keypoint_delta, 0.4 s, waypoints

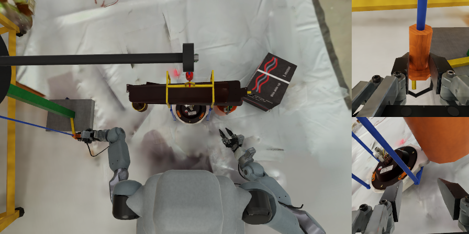R 188 1414 192, -44 42 79, 86 45 24, 46. L -716 1449 167, -96 29 3, 2 -2 100, 22. Camera 1591, -6 98 19, 100 6 0

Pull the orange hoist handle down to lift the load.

R500500500500500500500500500 L487512495497498476499497520
